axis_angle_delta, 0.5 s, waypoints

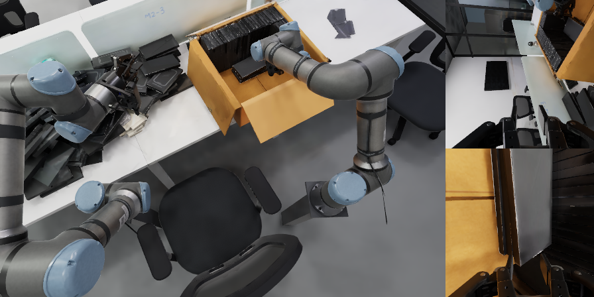R 724 -293 78, 66 22 -72, 65 31 69, 42. L 368 243 503, 91 -37 -20, -19 7 -98, 34. Camera -199 -22 1109, 38 0 -92, -3 -100 -2

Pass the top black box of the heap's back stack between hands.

right position: -7.3 2.3 13.4; rotation: 0.52 -0.43 0.74 6.7; gripper: 4.2
left gripper: 3.4
